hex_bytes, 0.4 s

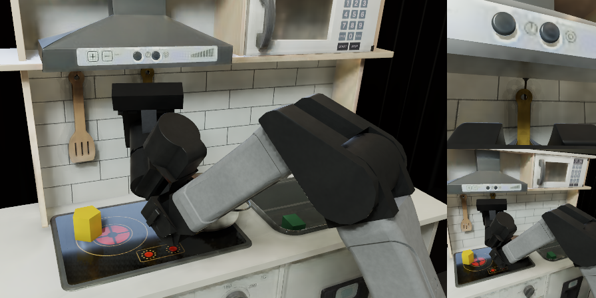R -117 215 692, -17 -45 88, 98 -2 18, 13. Camera 378, 2 38 93, 100 -5 0

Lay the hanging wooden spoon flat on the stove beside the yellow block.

83D82276380A7A07F5FFF
